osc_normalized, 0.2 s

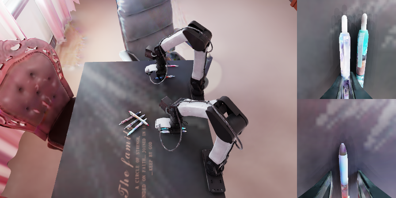R 218 -375 14, -3 2 -100, 13 -99 -2, 37. L 173 23 17, 1 1 -100, 0 -100 -1, 10. Camera 316 455 948, -1 -57 -82, -100 2 0

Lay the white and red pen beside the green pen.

[-0.003, 0.005, 0.001, 0.009, 0.006, -0.001, 0.29, -0.001, -0.003, 0.000, 0.000, 0.000, 0.000, 0.91]
